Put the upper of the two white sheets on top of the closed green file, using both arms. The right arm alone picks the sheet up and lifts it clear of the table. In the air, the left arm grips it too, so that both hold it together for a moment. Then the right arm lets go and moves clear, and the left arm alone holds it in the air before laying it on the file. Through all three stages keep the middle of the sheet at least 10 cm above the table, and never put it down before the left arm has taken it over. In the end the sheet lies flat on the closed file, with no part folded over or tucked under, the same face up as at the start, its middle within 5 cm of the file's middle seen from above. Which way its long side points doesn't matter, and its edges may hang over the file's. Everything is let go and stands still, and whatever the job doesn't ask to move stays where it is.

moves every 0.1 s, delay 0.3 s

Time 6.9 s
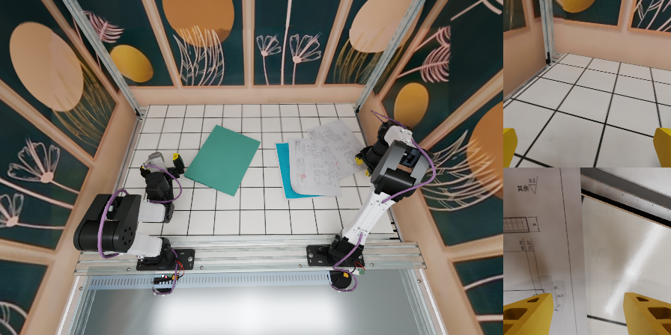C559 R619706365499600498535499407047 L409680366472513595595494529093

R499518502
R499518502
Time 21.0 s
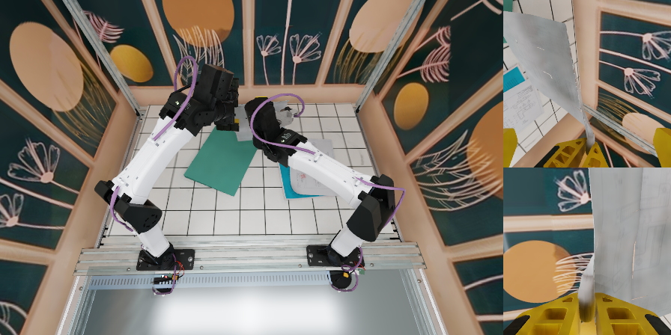C559 R505625384501520598503598480008 L485621380531559574502421562093

R502495499 L501513518
R501495499 L501513517
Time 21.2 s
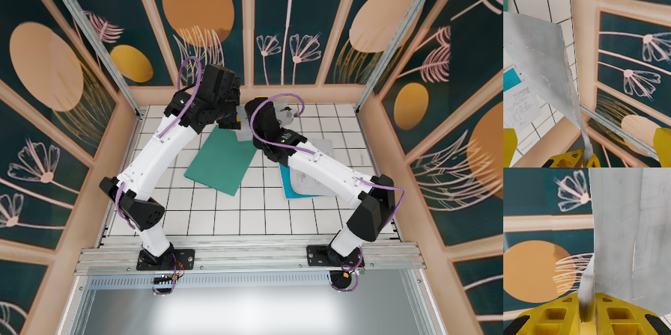C559 R505625384501520598503598480008 L486623383531559575501421562093

R502495499 L500513516
R502495499 L499511513
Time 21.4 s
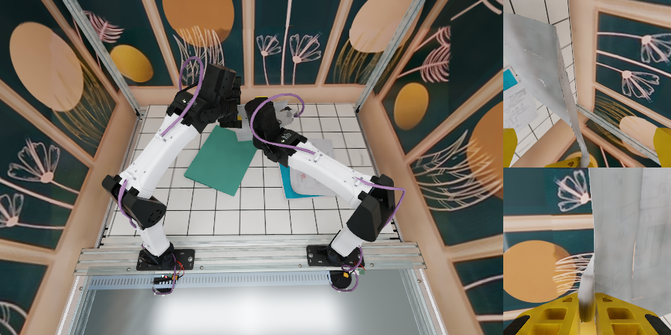C559 R505625384501520598503598480008 L487624385531558575500421561093

R501495499 L499510513
R501495499 L499510513
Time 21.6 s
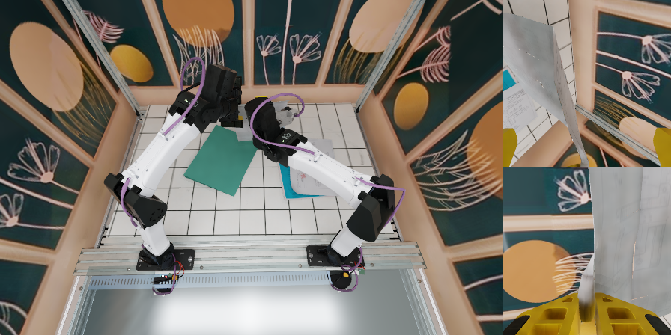C559 R505625384501520598504598480008 L487625386531558575500421561093

R501496499 L499512514
R501496499 L498511512501500502460
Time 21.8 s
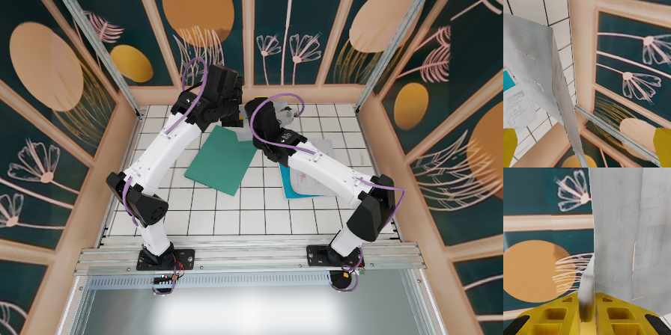C559 R505625384501520598504598480008 L488626387532558575500421561093

R502495499 L497508510502500502460
R501495499 L497506509502500502460
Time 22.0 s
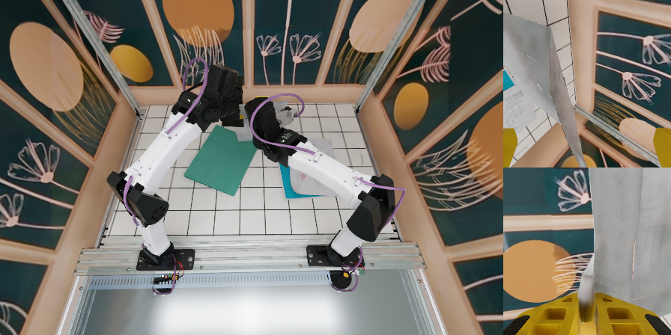C559 R505625384501520598504598480008 L488626388532558575500421561093

R502496499 L497506508502500502460
R502496499 L496507507501500502460
